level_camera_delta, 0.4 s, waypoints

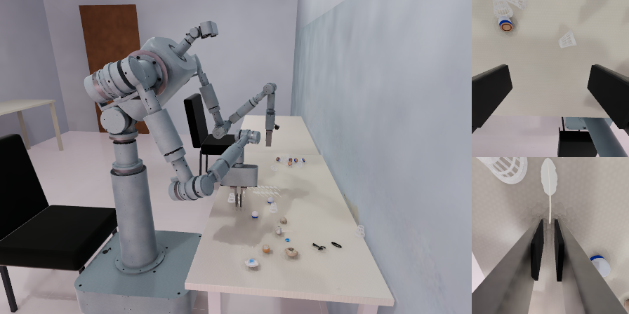R 13 629 1137, 0 100 0, 99 0 -11, 11. L 187 497 1619, -2 100 1, -9 1 -100, 88. Camera 657, 0 34 94, 100 0 0

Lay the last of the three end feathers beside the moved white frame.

R530491607500471500499 L500500500500500500500
